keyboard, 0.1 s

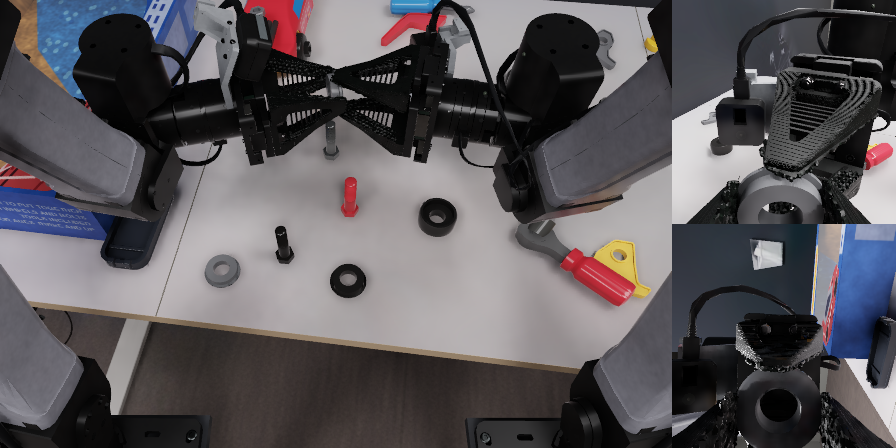R 7 380 390, -98 0 22, 0 100 1, 40. L -9 378 390, 98 -2 20, 20 0 -98, 39. Camera 555, -1 85 53, 100 1 0

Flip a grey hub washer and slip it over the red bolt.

R> d2 z21 L> a2 f1 s1 x39
